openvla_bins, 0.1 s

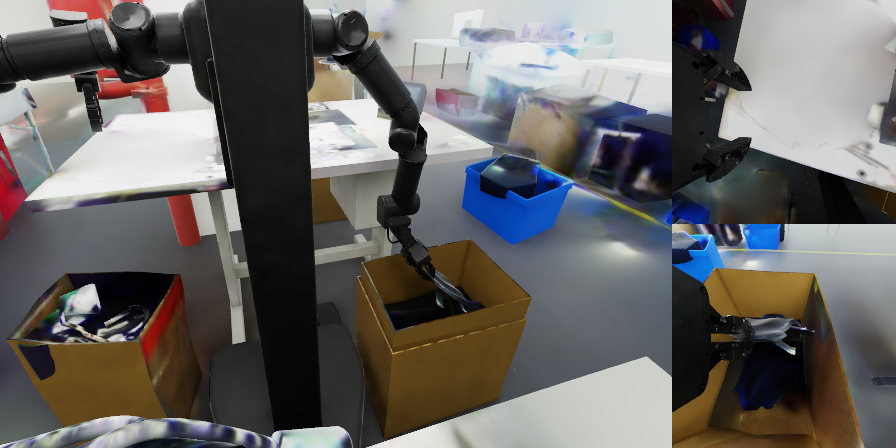R 346 193 1335, 53 71 46, -82 58 4, 7. L -726 -293 1100, -8 88 47, 48 45 -75, 87. Camera 465, 0 -86 -52

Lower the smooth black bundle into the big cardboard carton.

128 128 128 128 128 128 0 128 128 128 128 128 128 206
